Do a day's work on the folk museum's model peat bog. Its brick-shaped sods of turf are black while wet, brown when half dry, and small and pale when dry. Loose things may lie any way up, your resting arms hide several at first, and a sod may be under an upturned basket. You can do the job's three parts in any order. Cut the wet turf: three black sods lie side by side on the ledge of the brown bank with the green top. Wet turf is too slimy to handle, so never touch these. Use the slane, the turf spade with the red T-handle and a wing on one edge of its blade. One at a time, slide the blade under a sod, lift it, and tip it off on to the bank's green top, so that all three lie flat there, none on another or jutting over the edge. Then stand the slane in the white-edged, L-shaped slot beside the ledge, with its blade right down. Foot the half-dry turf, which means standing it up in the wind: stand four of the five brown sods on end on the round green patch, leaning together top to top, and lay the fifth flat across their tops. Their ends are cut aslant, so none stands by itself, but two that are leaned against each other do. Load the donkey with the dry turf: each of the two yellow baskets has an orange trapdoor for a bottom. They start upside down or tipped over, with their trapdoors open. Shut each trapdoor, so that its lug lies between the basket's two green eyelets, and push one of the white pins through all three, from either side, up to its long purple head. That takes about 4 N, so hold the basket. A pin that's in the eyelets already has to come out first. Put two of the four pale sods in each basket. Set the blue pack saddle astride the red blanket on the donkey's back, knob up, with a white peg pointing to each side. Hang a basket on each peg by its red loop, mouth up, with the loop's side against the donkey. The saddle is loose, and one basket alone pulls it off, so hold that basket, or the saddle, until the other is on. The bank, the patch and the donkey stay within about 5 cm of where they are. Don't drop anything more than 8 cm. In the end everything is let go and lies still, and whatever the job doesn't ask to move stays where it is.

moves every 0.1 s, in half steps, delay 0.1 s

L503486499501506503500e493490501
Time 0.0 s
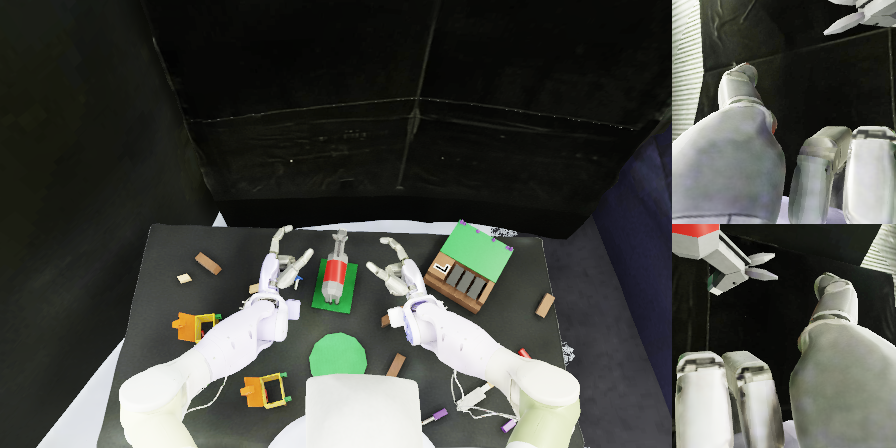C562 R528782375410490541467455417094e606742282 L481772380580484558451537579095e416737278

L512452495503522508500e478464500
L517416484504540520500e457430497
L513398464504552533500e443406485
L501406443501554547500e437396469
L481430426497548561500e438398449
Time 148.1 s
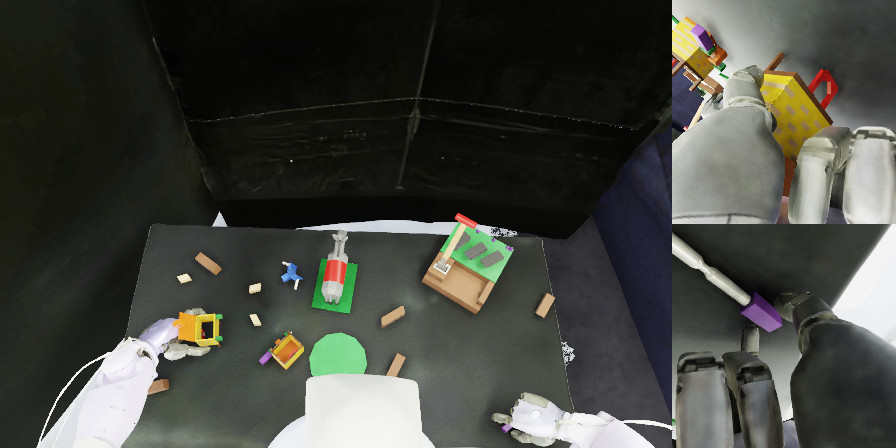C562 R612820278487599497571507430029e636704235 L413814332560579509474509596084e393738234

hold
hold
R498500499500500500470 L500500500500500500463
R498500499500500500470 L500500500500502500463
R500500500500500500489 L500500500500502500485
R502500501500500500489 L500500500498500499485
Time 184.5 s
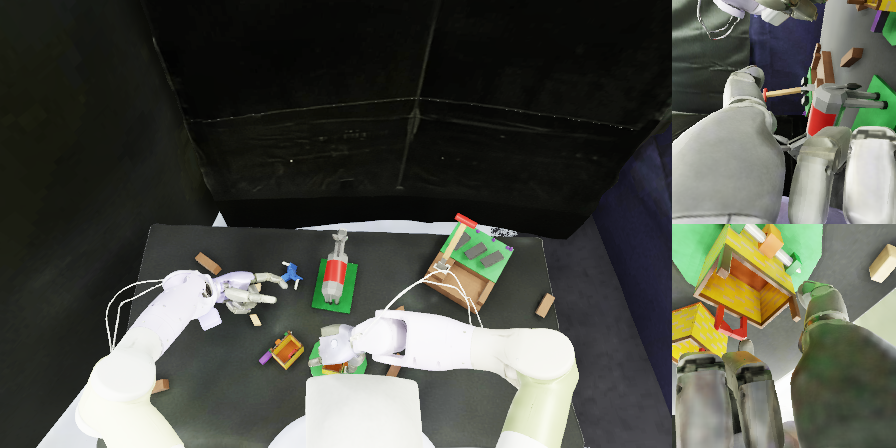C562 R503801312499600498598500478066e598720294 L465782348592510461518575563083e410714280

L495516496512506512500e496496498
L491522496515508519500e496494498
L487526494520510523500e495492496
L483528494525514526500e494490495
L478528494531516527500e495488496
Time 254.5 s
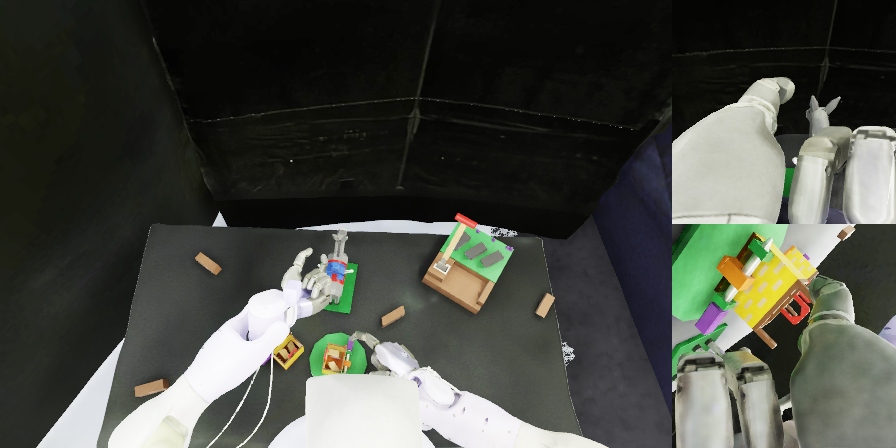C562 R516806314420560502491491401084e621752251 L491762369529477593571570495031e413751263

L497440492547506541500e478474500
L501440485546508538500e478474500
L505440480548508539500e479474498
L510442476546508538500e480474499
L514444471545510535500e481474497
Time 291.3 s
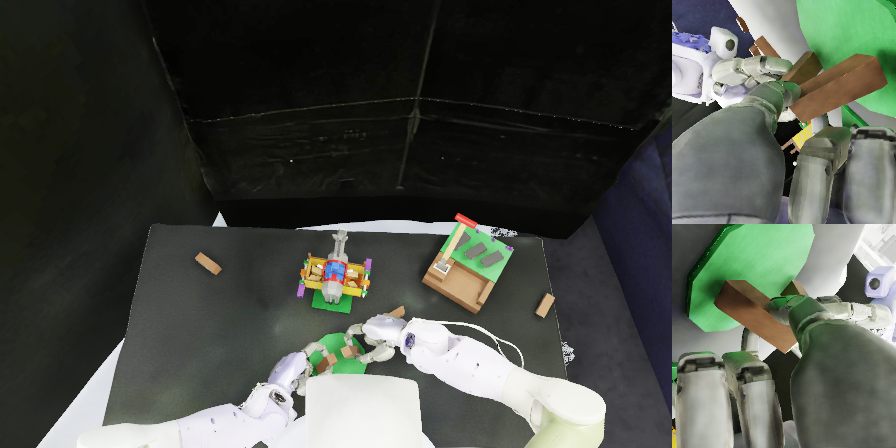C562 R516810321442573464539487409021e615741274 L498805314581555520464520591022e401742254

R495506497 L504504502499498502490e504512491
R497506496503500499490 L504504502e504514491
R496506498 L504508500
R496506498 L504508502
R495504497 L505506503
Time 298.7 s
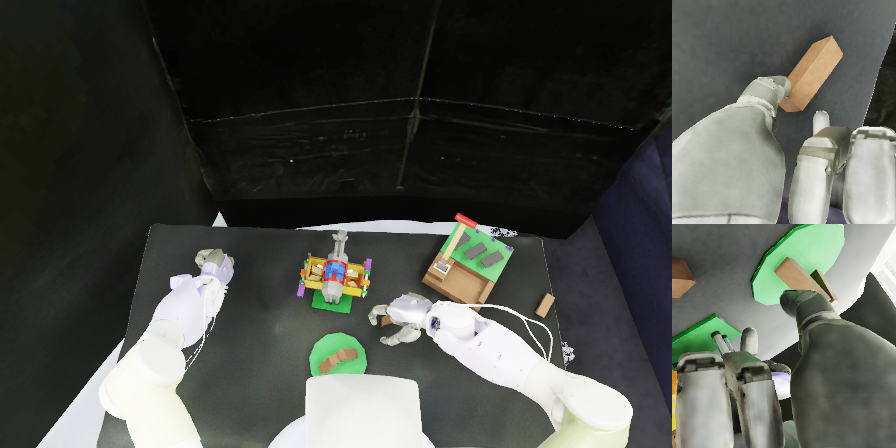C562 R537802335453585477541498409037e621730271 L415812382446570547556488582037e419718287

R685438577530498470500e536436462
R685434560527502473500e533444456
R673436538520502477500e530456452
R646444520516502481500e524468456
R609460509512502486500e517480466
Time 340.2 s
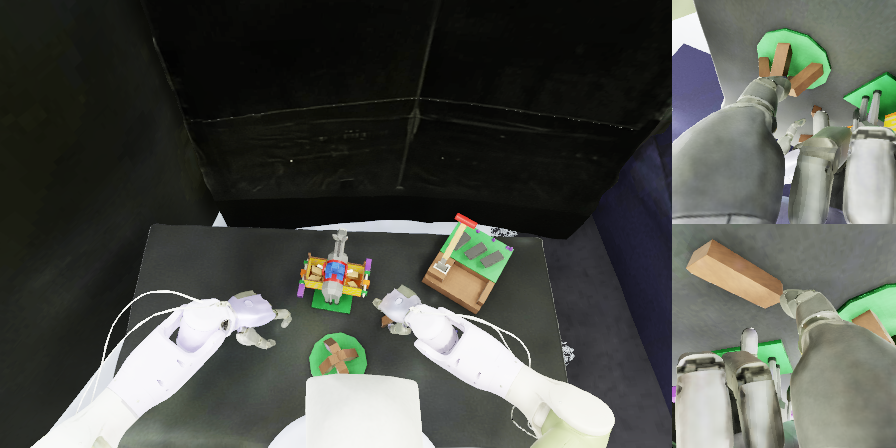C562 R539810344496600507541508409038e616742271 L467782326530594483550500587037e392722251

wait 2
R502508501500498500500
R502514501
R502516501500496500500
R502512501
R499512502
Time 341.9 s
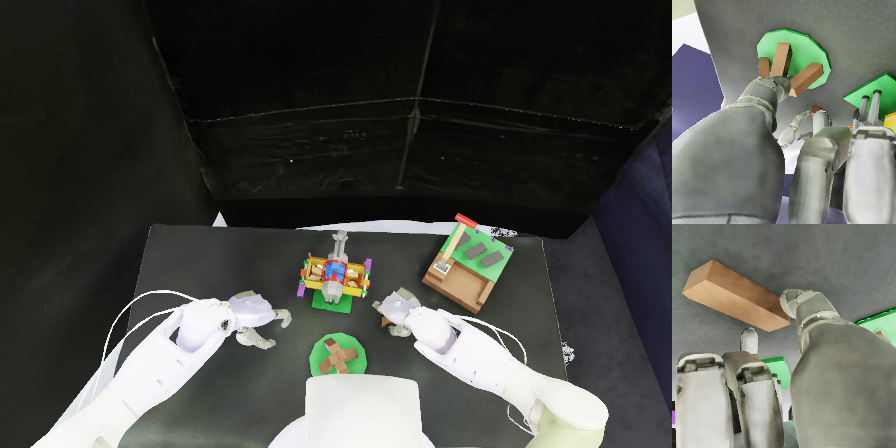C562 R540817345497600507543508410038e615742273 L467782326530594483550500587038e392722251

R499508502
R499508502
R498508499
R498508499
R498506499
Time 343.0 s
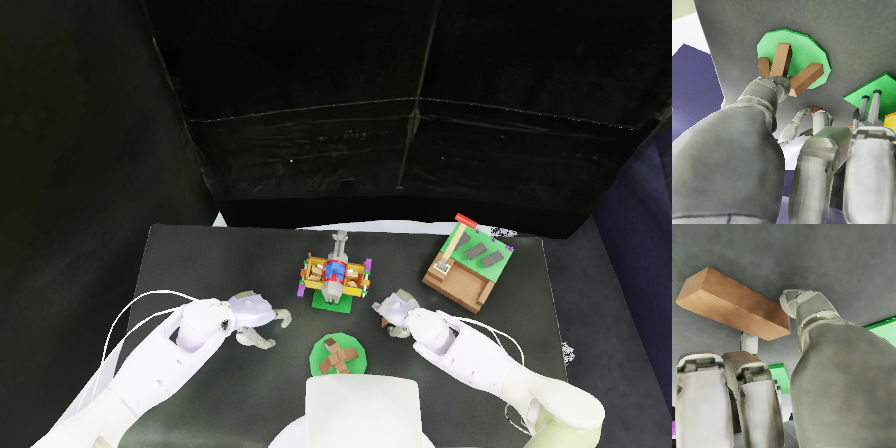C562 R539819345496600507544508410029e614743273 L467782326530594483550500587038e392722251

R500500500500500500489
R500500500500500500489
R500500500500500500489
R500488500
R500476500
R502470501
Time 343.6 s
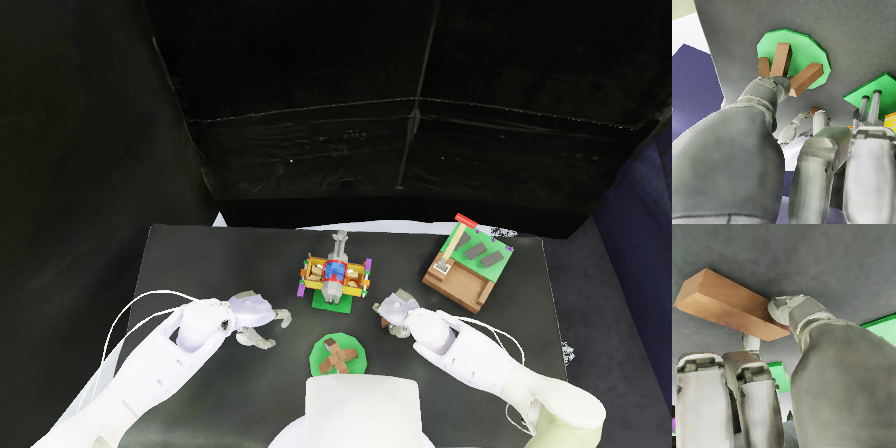C562 R539818345496600507544508411019e614743273 L467782326530594483550500587038e392722251

R502472501
R502472501
R502472501
R502472501
R502476501
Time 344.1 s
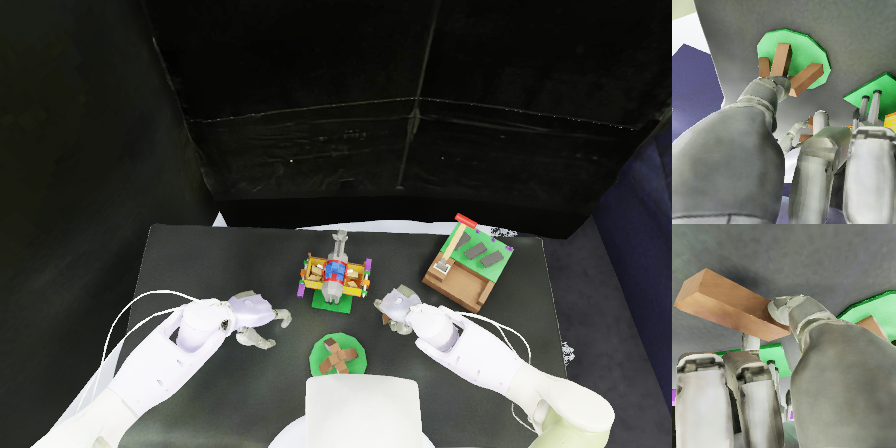C562 R539810345496600507544508411019e616740272 L467782326530594483550500587038e392722251

R502486501
hold
hold
hold
R486490493501492503490e500494504
R452464474503472504490e499476515
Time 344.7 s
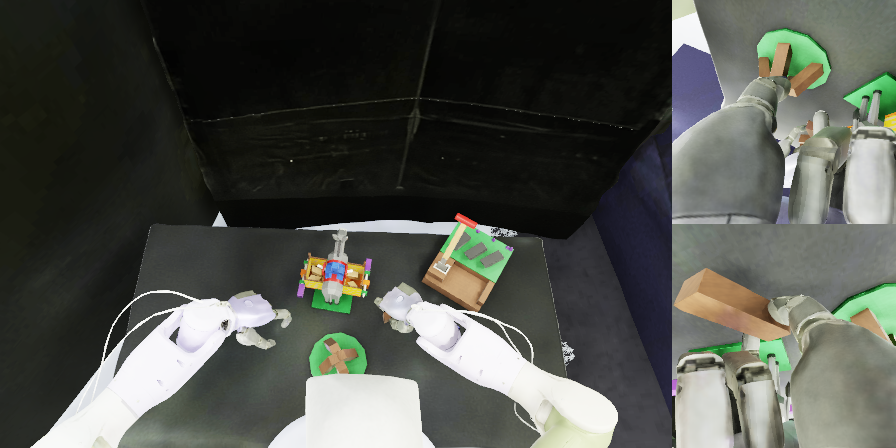C562 R539807345496600507545508411019e617738273 L467782326530594483550500587038e392722251

R425440448504452502490e498458526
R423432431504444502490e500448527
R441442429503450499490e500448522
R468464451502466496490e500464513
R489486481501486498490e500486504
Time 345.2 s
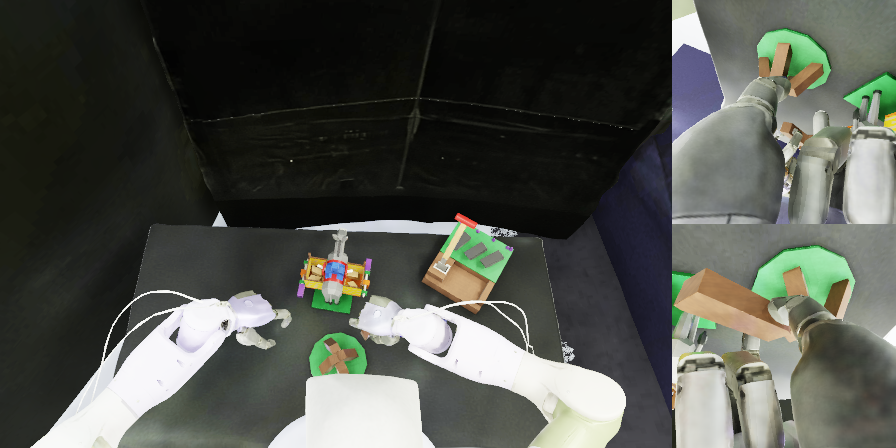C562 R523794329493600506576509436019e617729277 L467782326530594483550500587038e392722251

R497498496
hold
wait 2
R485502490499492502490e494496508
R450508466500474504490e474488530
R420514441503454504490e453476550
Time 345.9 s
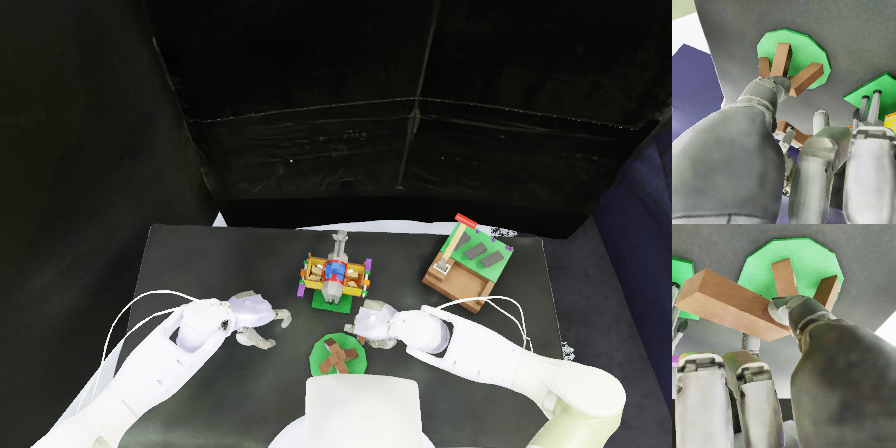C562 R519794326491600505582510443019e615726280 L467782326530594483550500587038e392722251

R420518427504444502490e442466559
R442520432504446497490e444462550
R471516455502464496490e462472532
R489506481501486498490e485488513
hold
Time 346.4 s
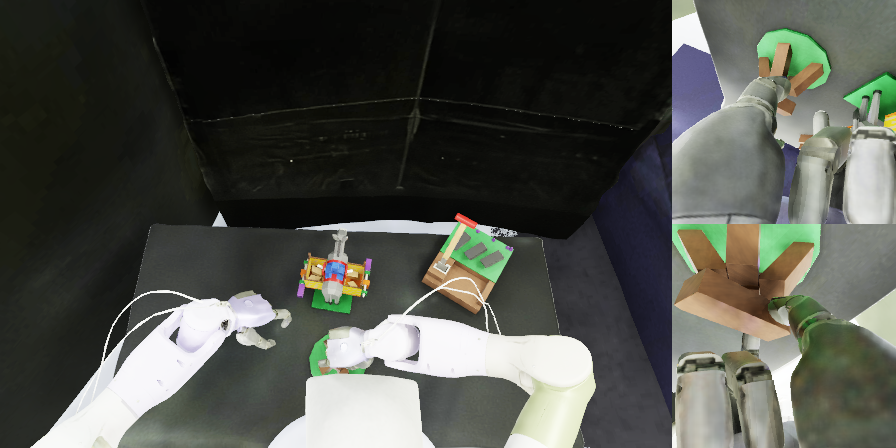C562 R505798311490599503597510479019e604719291 L467782326530594483550500587038e392722251

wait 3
R499502502
R499506502
R500508500
R500508500
R500508500
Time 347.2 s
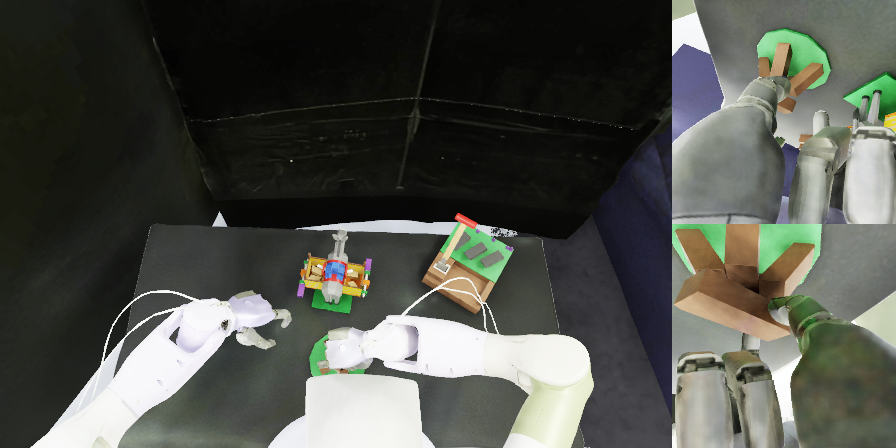C562 R505799311490599503597510480019e603719291 L467782326530594483550500587038e392722251

R500504500
R500504500
R498508499e493490505
R498508499500498500490e490490506
R500504500
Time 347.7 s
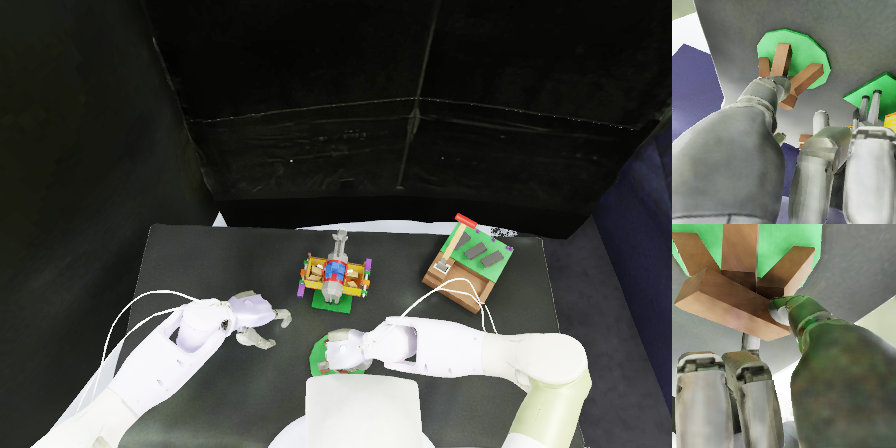C562 R505801311490599503597510480019e603719292 L467782326530594483550500587038e392722251

hold
hold
hold
hold
R500500500499500502521
R500500500500500500521
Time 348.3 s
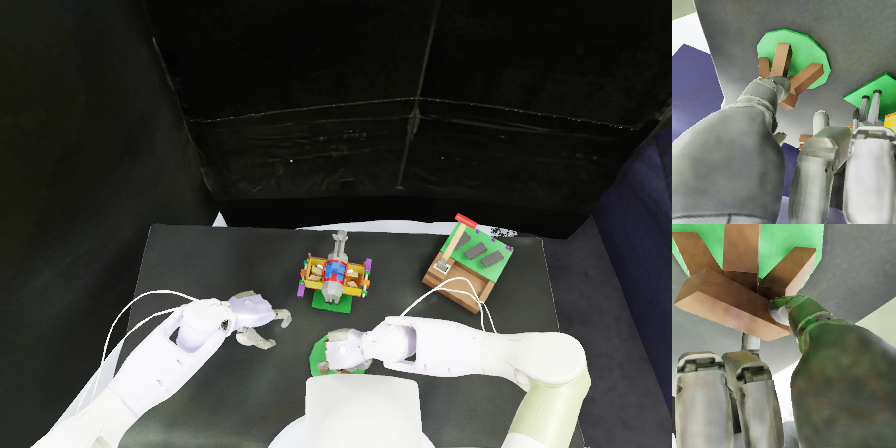C562 R505801311490599503598511481020e602719292 L467782326530594483550500587038e392722251

R500502500500500500514
hold
hold
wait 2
R502488501
R503476499
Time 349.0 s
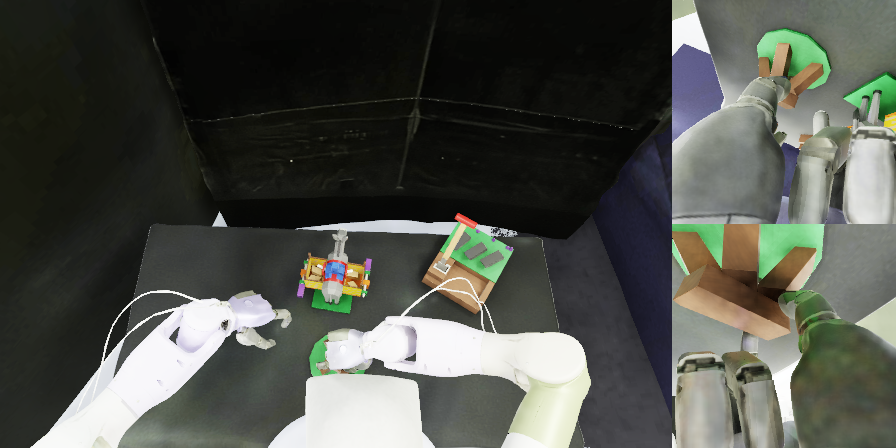C562 R505801311490599503598511481035e602719292 L467782326530594483550500587038e392722251

R503470499
R504472500
R504472502
R502484501
R500496500
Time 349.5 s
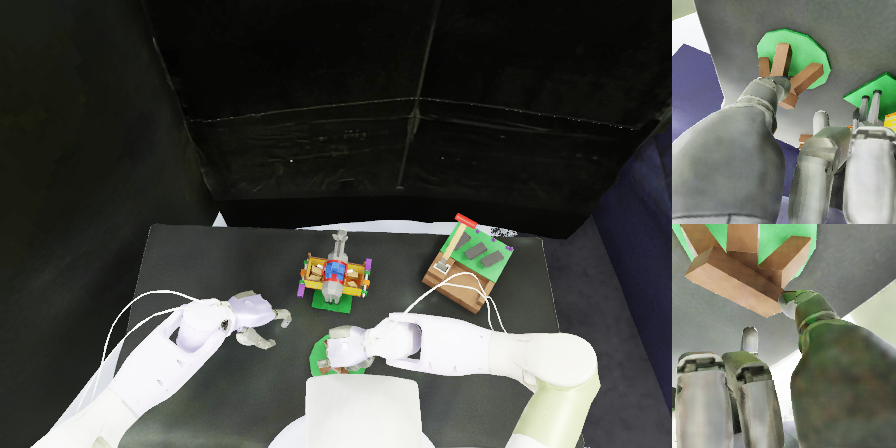C562 R505794311490599503598511481035e605715291 L467782326530594483550500587038e392722251

hold
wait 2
R503468504e506482496
R508398506e520442486
R511350501e531416473
R510378494e524434474
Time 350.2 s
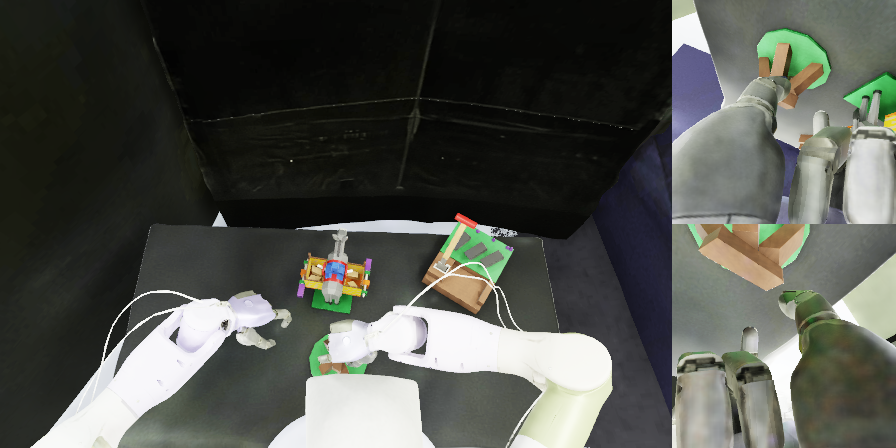C562 R506780311490599502598511481035e607709289 L467782326530594483550500587038e392722251

R506446496e512472486
R502490501
hold
hold
hold
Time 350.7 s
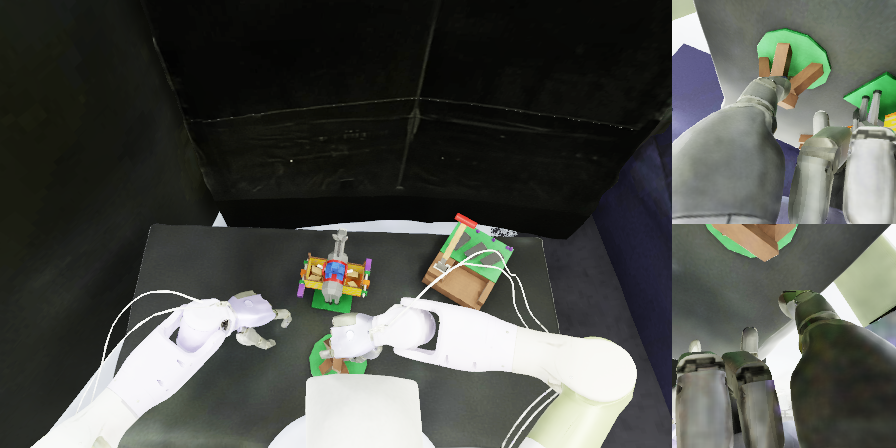C562 R507769310490599503597511481035e610702286 L467782326530594483550500587038e392722251

hold
hold
hold
hold
hold
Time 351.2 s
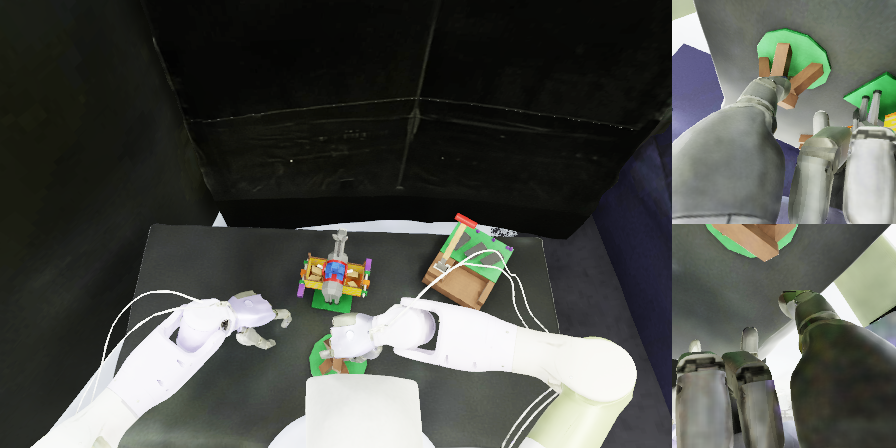C562 R507769310490599503597511481035e610702286 L467782326530594483550500587038e392722251

hold
hold
hold
hold
hold
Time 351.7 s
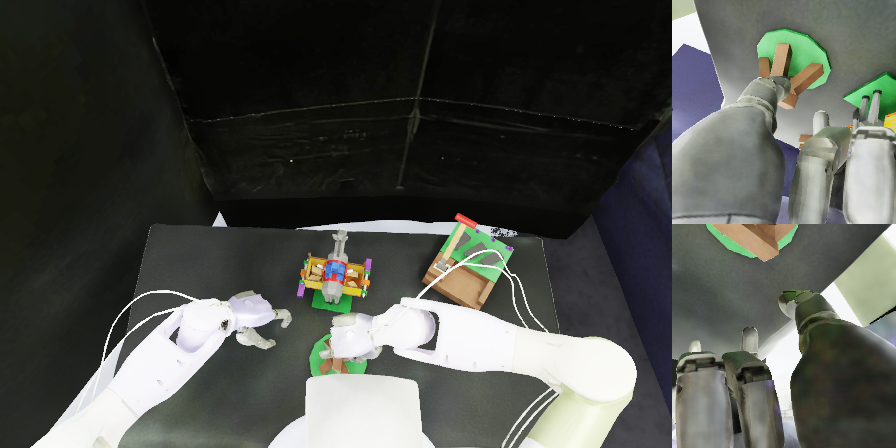C562 R507769310490599503597511481035e610702286 L467782326530594483550500587038e392722251

done
